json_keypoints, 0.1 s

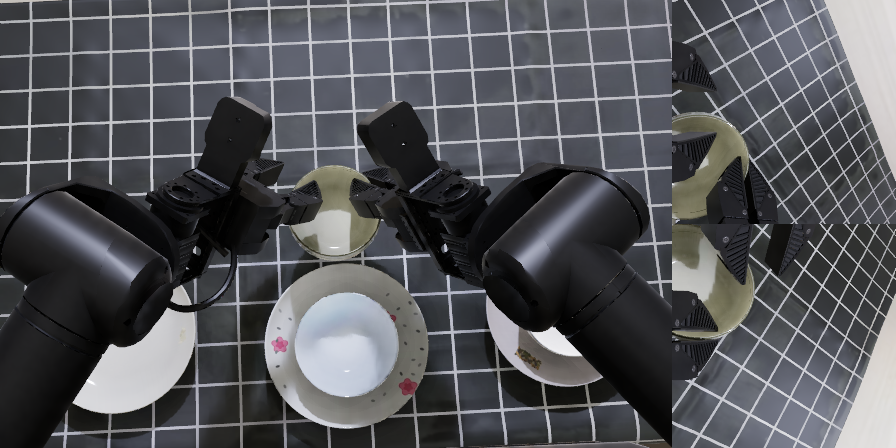R 375 -39 101, 36 35 -86, 57 -82 -9, 8. L 378 48 125, 37 -35 -86, -57 -82 9, 39. Camera 150 9 1040, 19 -1 -98, -5 -100 0
{"right": {"points": [331.0, -81.0, 205.0, 366.8, -27.6, 102.7, 382.5, -50.1, 100.2]}, "left": {"points": [333.3, 89.8, 228.3, 361.1, 24.4, 127.3, 394.2, 72.4, 122.3]}}

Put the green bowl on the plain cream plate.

{"right": {"points": [330.7, -81.1, 204.9, 368.7, -30.8, 102.3, 380.1, -47.2, 100.4]}, "left": {"points": [332.1, 89.0, 217.3, 359.5, 23.1, 116.4, 393.0, 71.4, 111.2]}}
